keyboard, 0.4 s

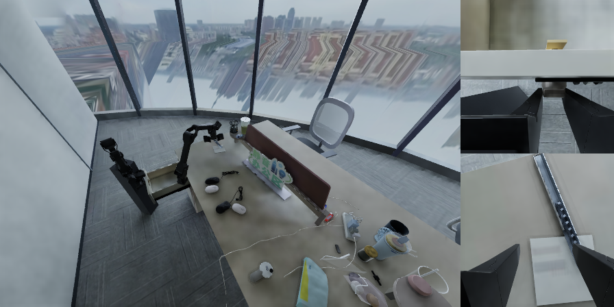R -160 914 1229, -4 91 42, 98 -5 20, 56. L -783 1133 889, 33 92 22, 51 3 -86, 18. Camera 991, 0 66 75, 100 0 0

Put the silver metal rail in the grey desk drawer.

R> d6 r2 w23 k1 q10 j4 L> x5
